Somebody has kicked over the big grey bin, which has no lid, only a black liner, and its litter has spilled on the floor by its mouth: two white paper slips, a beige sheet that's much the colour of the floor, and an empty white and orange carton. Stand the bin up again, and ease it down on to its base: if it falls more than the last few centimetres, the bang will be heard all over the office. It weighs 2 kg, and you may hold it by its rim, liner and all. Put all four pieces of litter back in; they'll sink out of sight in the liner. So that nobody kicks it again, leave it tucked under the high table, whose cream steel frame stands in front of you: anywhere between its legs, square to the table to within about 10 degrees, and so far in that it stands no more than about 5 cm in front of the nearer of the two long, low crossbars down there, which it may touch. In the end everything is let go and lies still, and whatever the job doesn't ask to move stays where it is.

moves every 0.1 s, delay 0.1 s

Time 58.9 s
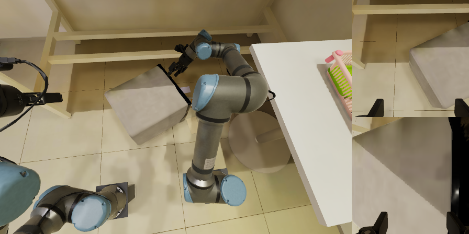C569 R503702396443577471563563546075 L403611302493587549599501514087

hold
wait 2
R503509502
R505517504499500502500
R509530506498500504500
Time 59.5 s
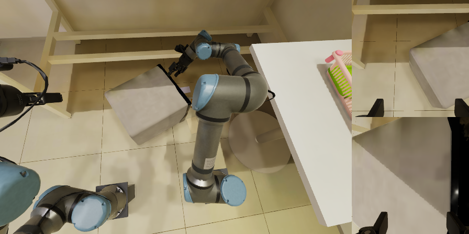C569 R504703396443577471563564545075 L403611302493587549599501514087

R511537508496500505500
R512542508496500506500
R511542508495499506500
R498530499492499511490
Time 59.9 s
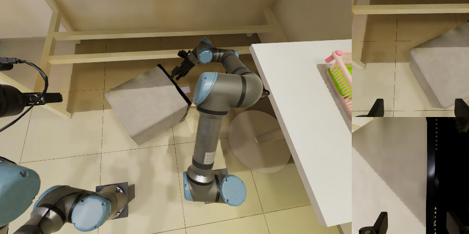C569 R507717399438572468558569542075 L403611302493587549599501514087

R486519491488500516490
R479505486488500517484
R482500487490500514493
R489497493495500507460
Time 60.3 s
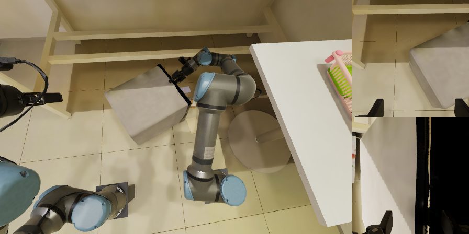C569 R503723396427554459544584532061 L403611302493587549599501514087

R495499497498500503460
R499500500500500500460
R500500499500500500461
R499500499500500500476
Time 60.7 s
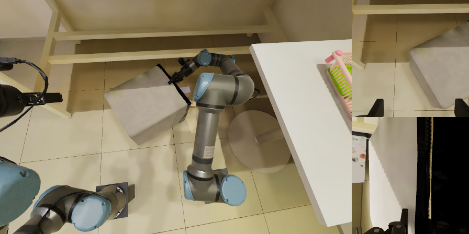C569 R501723395425550457540587529025 L403611302493587549599501514087

R500500500500500500476
R500498501501500500476
hold
hold
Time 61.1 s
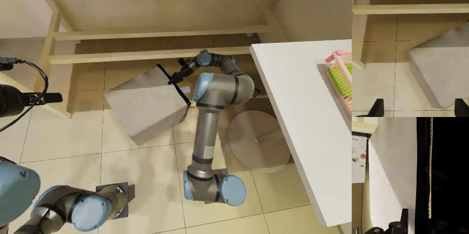C569 R501723394424550457540587529025 L403611302493587549599501514087

hold
hold
R497492498
R495486496
R490475491
